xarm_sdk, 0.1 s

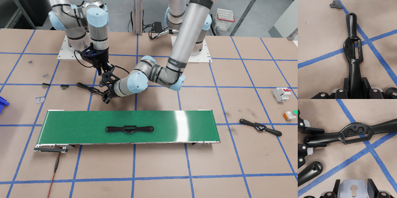R 278 -186 52, 19 -9 -98, -54 -84 -3, 43. L 379 -172 15, -28 -61 -74, -91 41 1, 25. Camera 808 13 706, -50 7 -86, 3 100 6
right.set_servo_cartesian([278.0, -185.5, 52.4, -178.3, -12.1, -33.0])
right.set_gripper_position(415)
left.set_servo_cartesian([379.4, -171.7, 14.9, 179.4, -41.9, -113.9])
left.set_gripper_position(239)

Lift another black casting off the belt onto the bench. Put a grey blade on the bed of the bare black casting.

right.set_servo_cartesian([290.0, -196.2, 60.2, -177.9, -21.1, -29.5])
right.set_gripper_position(28)
left.set_servo_cartesian([379.5, -171.6, 14.9, 179.6, -41.9, -114.0])
left.set_gripper_position(0)
